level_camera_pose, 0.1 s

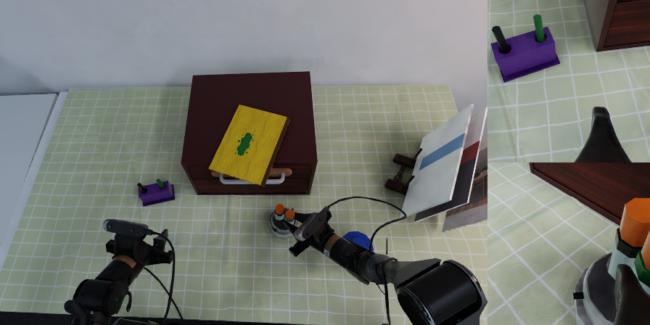R 56 860 292, -64 44 63, 70 1 71, 24. L -267 739 227, 14 66 73, 98 0 -19, 44. Camera 945, -7 88 48, 100 8 0
R514715323436544563570501571024 L433685307514566573598500481044

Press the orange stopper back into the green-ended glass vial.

R514715323436544563570501571000
